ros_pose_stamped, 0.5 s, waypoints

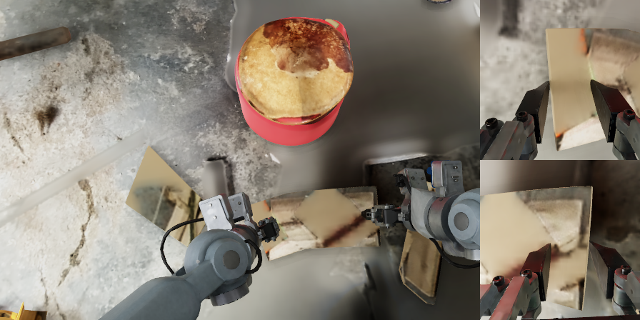R 342 -187 33, 15 37 -92, 21 -92 -34, 37. L 293 19 32, 34 -23 -91, 37 -86 35, 37. Camera 111 44 1199, 25 3 -97, 11 -99 0
right_pose: {position: {x: 0.3417, y: -0.1874, z: 0.0326}, orientation: {x: -0.975, y: -0.091, z: -0.091, w: 0.181}}
right_gripper: {position: 0.0367}
left_pose: {position: {x: 0.2931, y: 0.0186, z: 0.0322}, orientation: {x: 0.954, y: 0.214, z: 0.142, w: 0.152}}
left_gripper: {position: 0.0371}

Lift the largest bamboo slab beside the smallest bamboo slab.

right_pose: {position: {x: 0.3447, y: -0.1194, z: 0.0573}, orientation: {x: -0.972, y: -0.102, z: -0.090, w: 0.190}}
right_gripper: {position: 0.0357}
left_pose: {position: {x: 0.2958, y: 0.0688, z: 0.0588}, orientation: {x: 0.952, y: 0.217, z: 0.147, w: 0.161}}
left_gripper: {position: 0.0361}
